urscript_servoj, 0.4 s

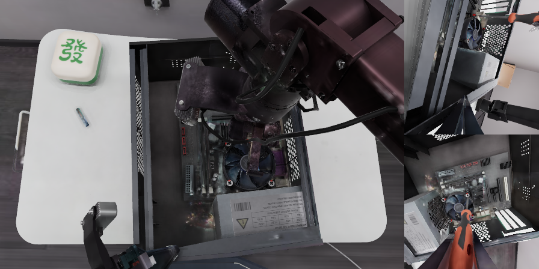R joints 39 111 108 -81 -1 -42, 308 -68 238, 3 8 -100, 98 -19 2, 22. L joints -66 50 16 1 -5 -91, 131 42 180, 40 -74 -55, 27 -48 84, 0. Camera 158 5 706, 27 -2 -96, -1 -100 1
servoj([0.6766, 1.9438, 1.8832, -1.4194, -0.0111, -0.7270]) # right
rq_move(190) # right
servoj([-1.1479, 0.8706, 0.2814, 0.0259, -0.0943, -1.5893]) # left
rq_move(255) # left

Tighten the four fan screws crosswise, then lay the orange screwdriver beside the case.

servoj([0.6802, 1.9399, 1.8735, -1.4100, -0.0084, -0.8652]) # right
rq_move(255) # right
servoj([-1.1433, 0.8833, 0.2643, -0.0218, -0.0958, -1.5855]) # left
